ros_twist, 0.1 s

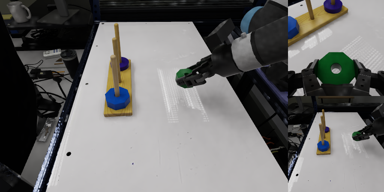R 431 86 93, 54 -45 -71, -64 -77 1, 56. Camera 579 467 411, -4 -69 -72, -100 6 0

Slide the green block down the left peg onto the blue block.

twist: {linear: {x: 0.062, y: 0.012, z: 0.077}, angular: {x: -0.01, y: 0.01, z: 0.42}}
gripper: {position: 0.015}
